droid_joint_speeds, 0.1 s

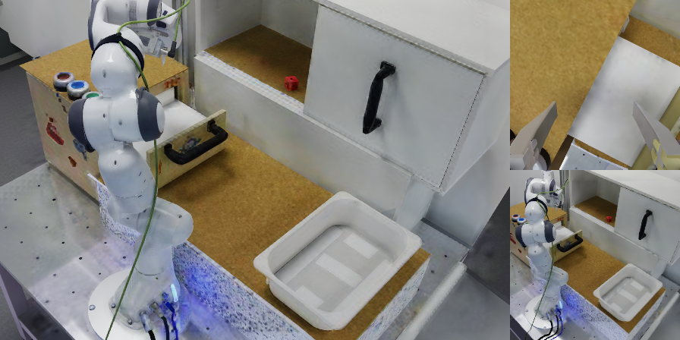R joints 15 -19 27 -107 10 104 60, 348 387 339, 16 19 -97, 46 -88 -9, 80. Camera -621 -871 1247, 58 48 -66, 67 -74 5

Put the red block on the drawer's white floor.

[-0.39, 0.08, -0.11, -0.26, -0.74, 0.51, 0.97, 0.00]
